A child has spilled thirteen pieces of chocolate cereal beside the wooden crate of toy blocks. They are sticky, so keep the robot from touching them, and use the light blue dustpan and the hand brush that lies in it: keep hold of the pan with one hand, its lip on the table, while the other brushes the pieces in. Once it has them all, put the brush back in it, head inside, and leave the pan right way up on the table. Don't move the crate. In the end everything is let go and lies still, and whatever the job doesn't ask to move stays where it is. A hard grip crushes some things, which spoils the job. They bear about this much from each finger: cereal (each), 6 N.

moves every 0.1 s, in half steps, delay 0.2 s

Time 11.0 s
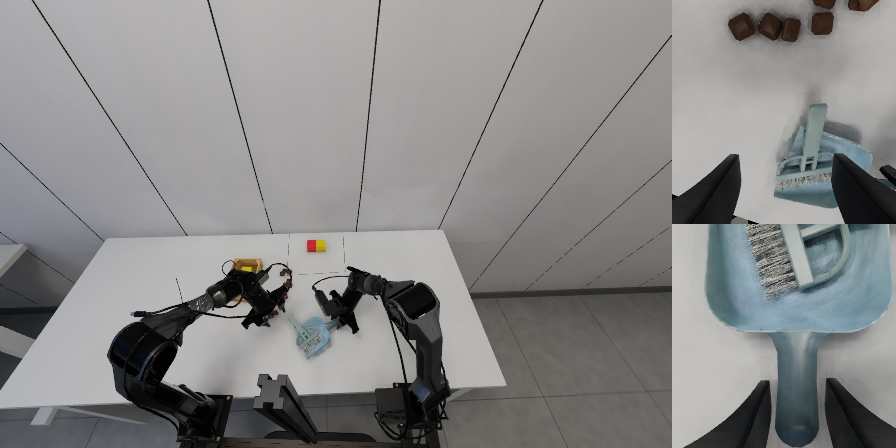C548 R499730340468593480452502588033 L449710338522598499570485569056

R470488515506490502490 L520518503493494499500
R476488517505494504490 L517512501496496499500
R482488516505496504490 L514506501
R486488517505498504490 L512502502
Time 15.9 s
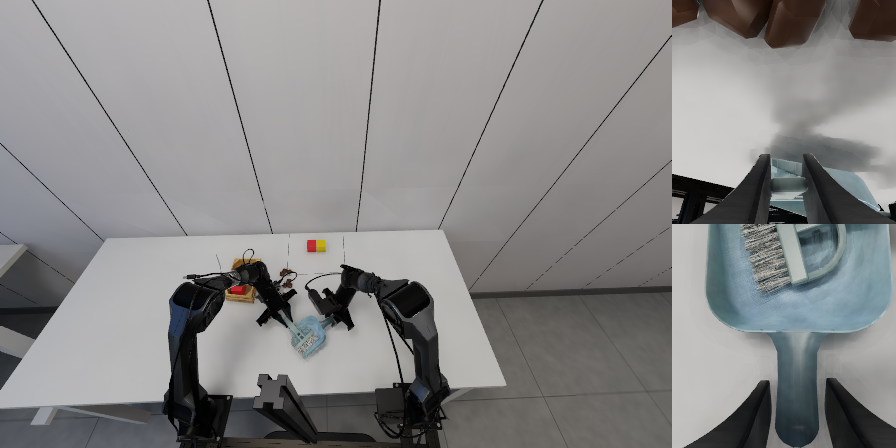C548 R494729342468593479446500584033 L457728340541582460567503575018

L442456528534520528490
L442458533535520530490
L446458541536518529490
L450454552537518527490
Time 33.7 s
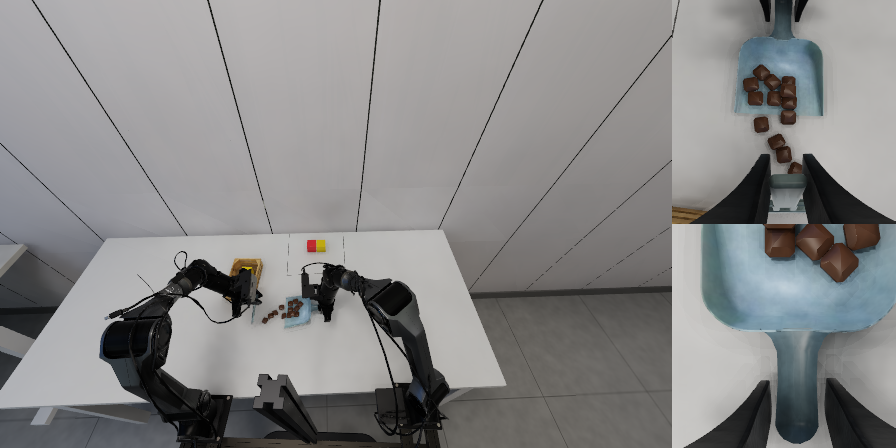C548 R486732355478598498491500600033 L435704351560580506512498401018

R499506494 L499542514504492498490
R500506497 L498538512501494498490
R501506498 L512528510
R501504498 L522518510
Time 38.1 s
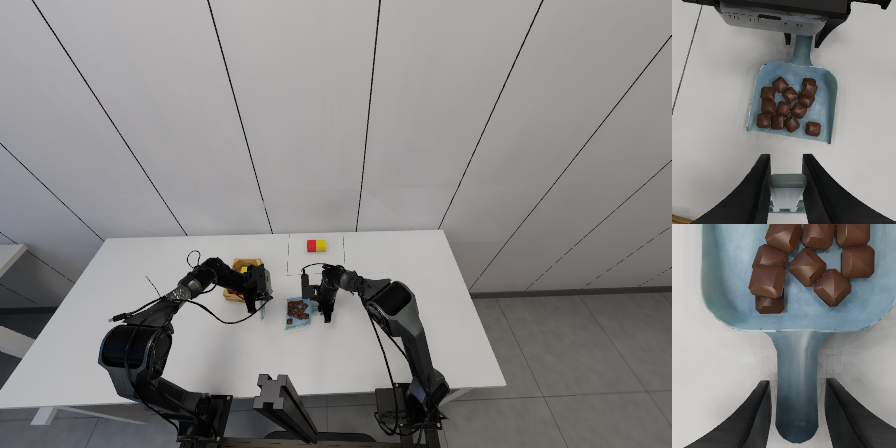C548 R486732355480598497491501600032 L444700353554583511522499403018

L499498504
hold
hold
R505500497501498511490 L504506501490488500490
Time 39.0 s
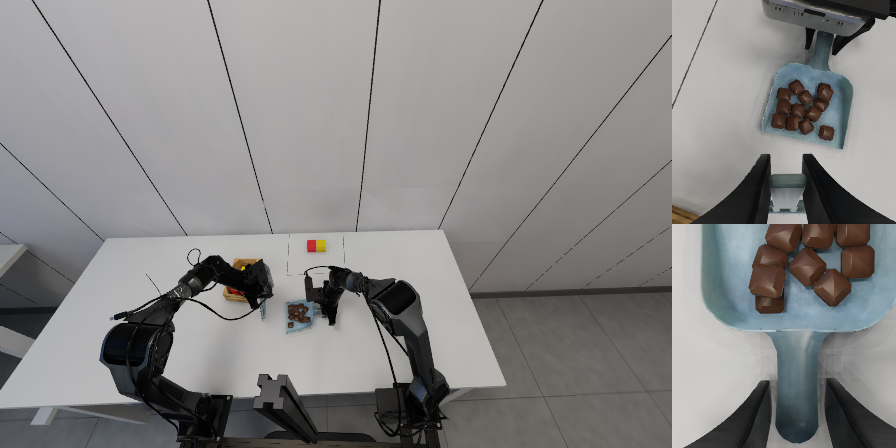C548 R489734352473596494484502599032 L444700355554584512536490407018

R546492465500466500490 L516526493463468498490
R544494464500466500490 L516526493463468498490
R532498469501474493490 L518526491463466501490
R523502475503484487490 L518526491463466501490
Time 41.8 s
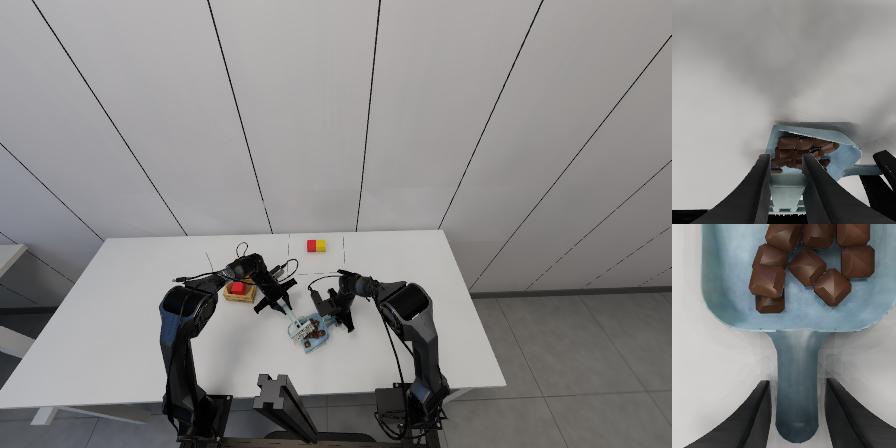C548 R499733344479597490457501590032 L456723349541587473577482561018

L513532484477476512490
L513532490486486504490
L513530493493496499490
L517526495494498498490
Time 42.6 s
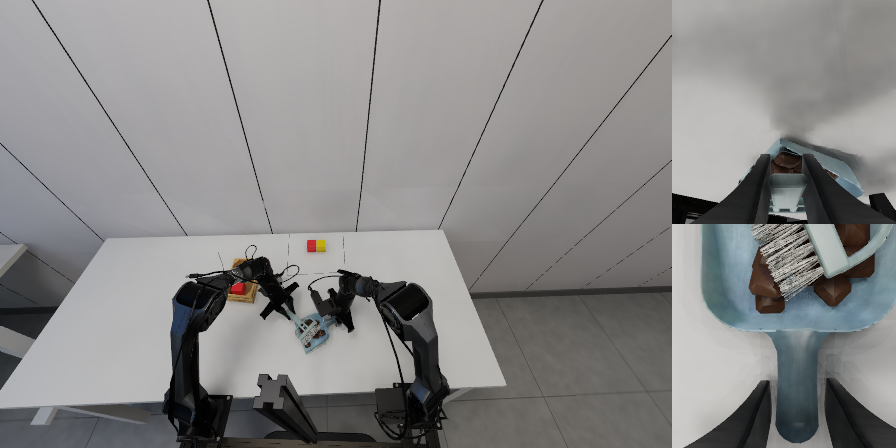C548 R499733344479597490457501590032 L458730347539586466564501577018

L510520498
L508516496
L507512495
L507512495
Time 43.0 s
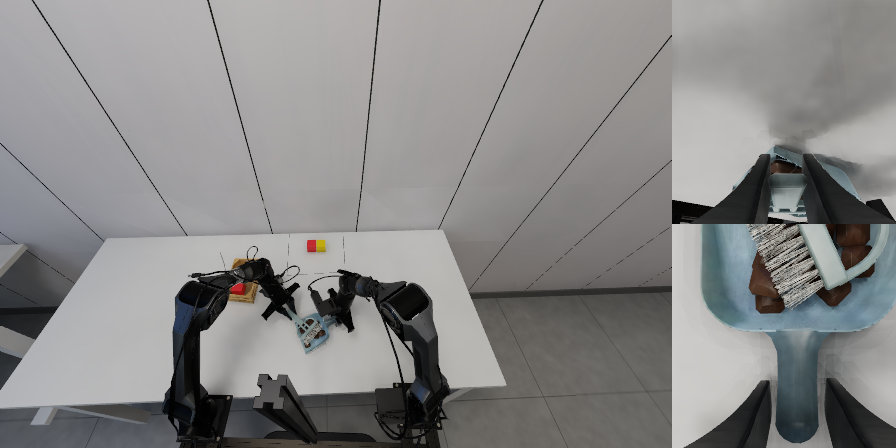C548 R499733344479597490457501590033 L459731348540585467564500577018

L507512495
L505508494
L504506495
L501504496
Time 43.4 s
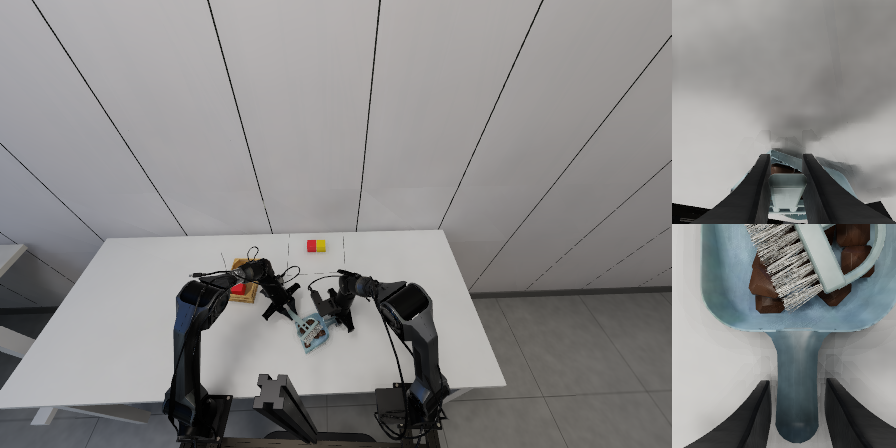C548 R499733344479597490457501590033 L460732348541585467564499577018

L499502494
L498502496
hold
hold
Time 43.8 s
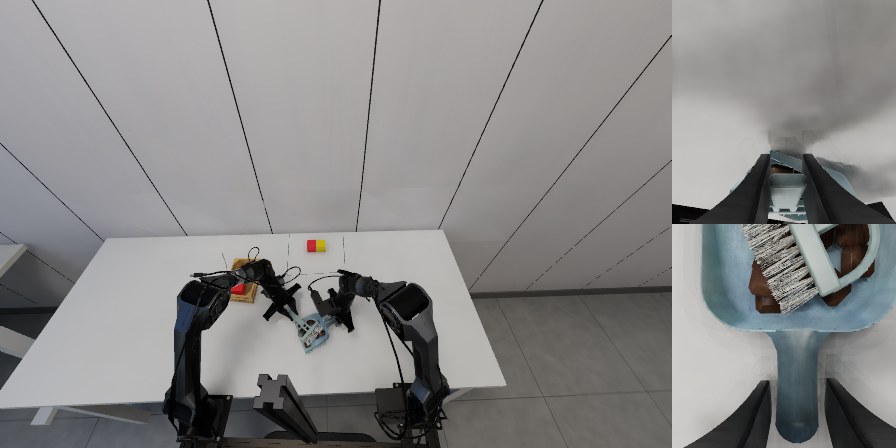C548 R499733344479597490457501590033 L460733348541585467564499577018

hold
R500500500500500500520 L498500499499500502528
R500500500500500500520 L498500499499500502528
R500500500500500500516 L500500500500500500522
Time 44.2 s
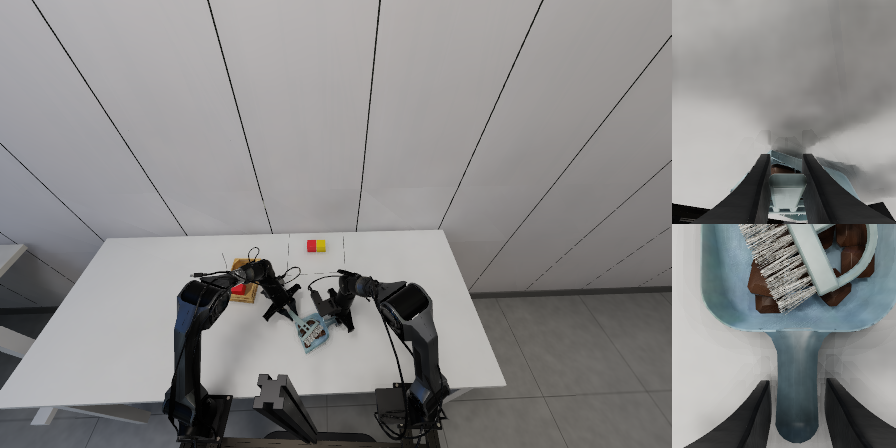C548 R499733344479597490457501590034 L460733347541585466564500577021

hold
hold
hold
hold
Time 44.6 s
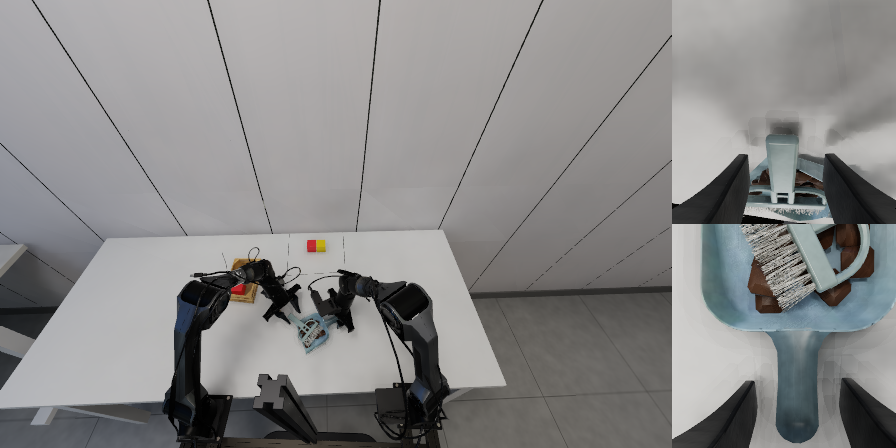C548 R499733344479597490457501590051 L460733347541585466564500577045

R504480501 L494476501512498504500
R507460503 L489452504522498508500
R517436508498500506500 L484424507532498511513
R523422513497504510500 L482406513537496512513
R533410516493506515500 L476392514537496514528
R533404516491508521500 L472384513537494514522
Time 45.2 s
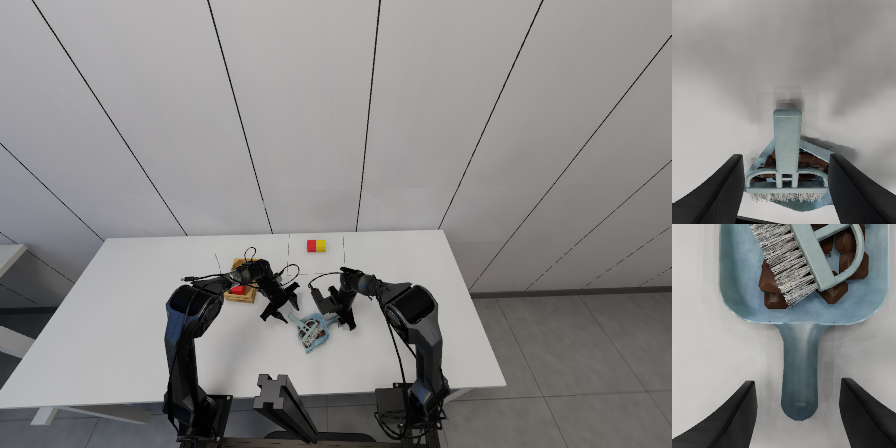C548 R501727344479597489455501590051 L459726347537590476564494577055

R521432509492506517500 L478418511525496510510
R507464503494504511500 L488456503513498506500
R499486502 L494486498
R497494500 L497492497
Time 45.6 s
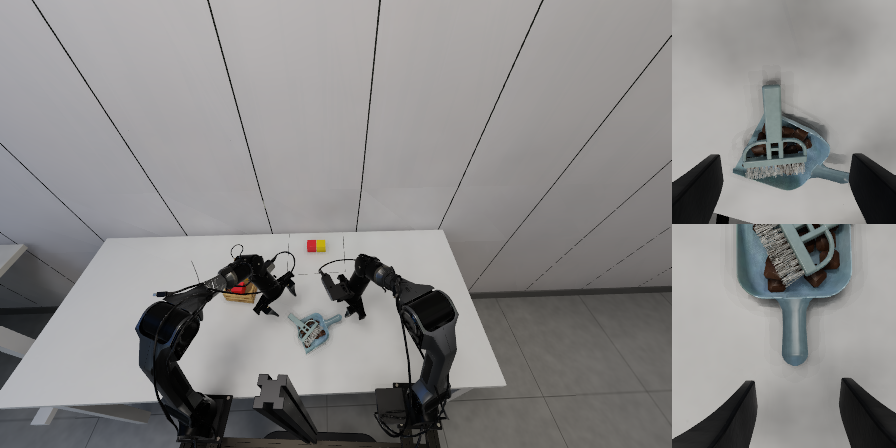C548 R506714347471595486458500591051 L455710350532595494563484576079

R496494502 L497492497
R496494502 L498490499
R496496502 L498492499
R497496503 L498496499
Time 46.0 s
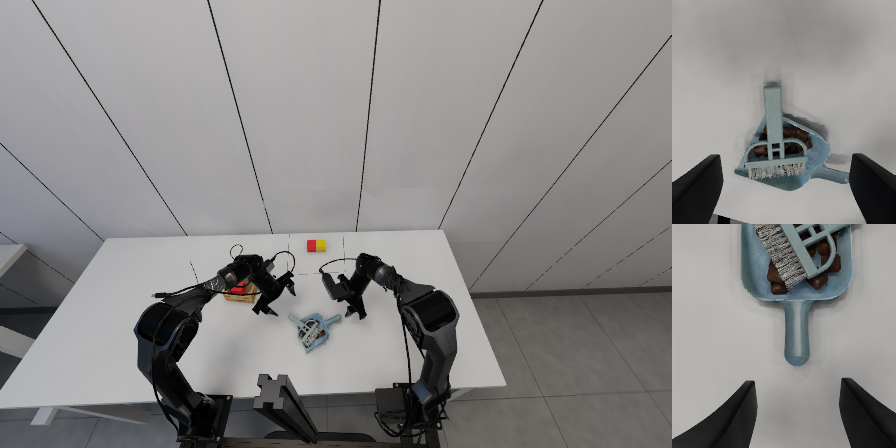C548 R506714346470594485458501591051 L455710349531595494563484576079

hold
hold
hold
hold
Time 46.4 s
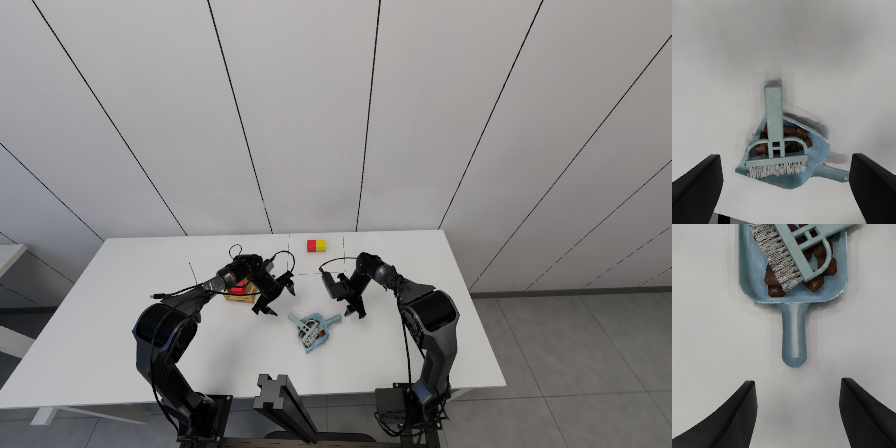C548 R505713347469594485459501591051 L455709349531595494563484576079

hold
hold
hold
hold
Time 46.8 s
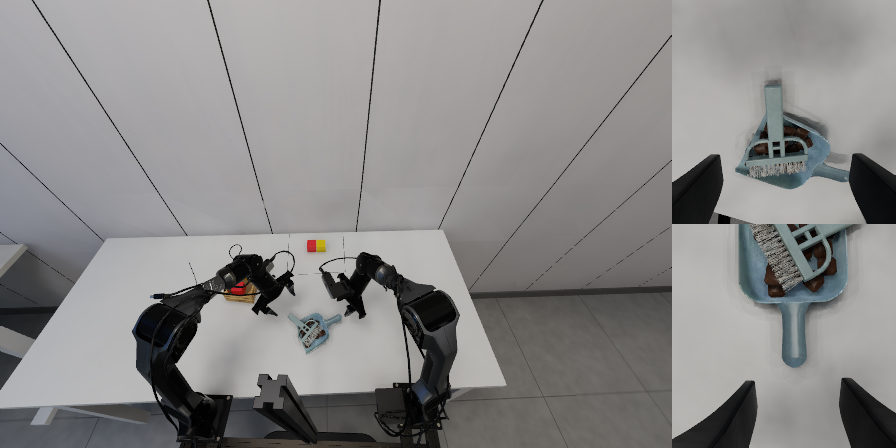C548 R505713347469594485459501591051 L455709349531595494563484576079

hold
hold
hold
hold
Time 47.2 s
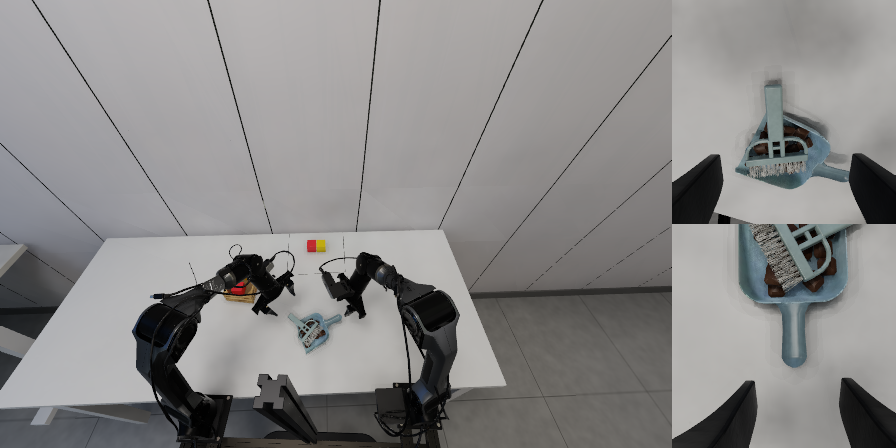C548 R505713347469594485459501591051 L455709349531595494563484576079

hold
hold
hold
hold
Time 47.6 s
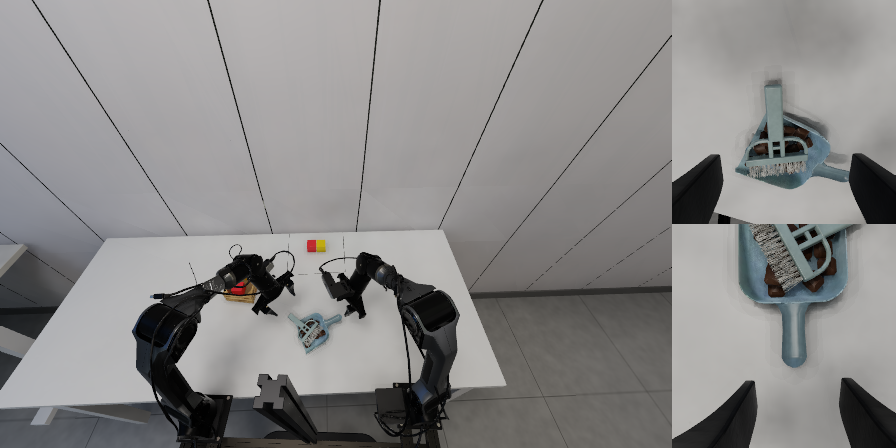C548 R505713347469594485459501591051 L455709349531595494563484576079

done
